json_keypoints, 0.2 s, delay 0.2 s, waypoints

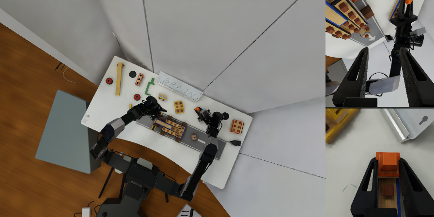R 568 -194 32, 41 76 -50, 88 -47 1, 31. L 421 30 203, 22 -68 -70, 86 -21 47, 45. Camera 330 -4 1430, 10 4 -99, 41 -91 0
{"right": {"points": [519.5, -285.4, 92.4, 546.0, -182.2, 31.7, 590.9, -205.8, 32.3]}, "left": {"points": [394.9, 111.1, 287.3, 449.0, 23.0, 218.3, 393.0, 36.7, 187.7]}}

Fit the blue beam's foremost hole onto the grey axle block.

{"right": {"points": [516.9, -285.2, 114.9, 557.1, -189.0, 54.8, 575.0, -198.5, 54.9]}, "left": {"points": [395.0, 110.3, 288.3, 449.2, 22.4, 219.0, 393.0, 36.3, 188.3]}}
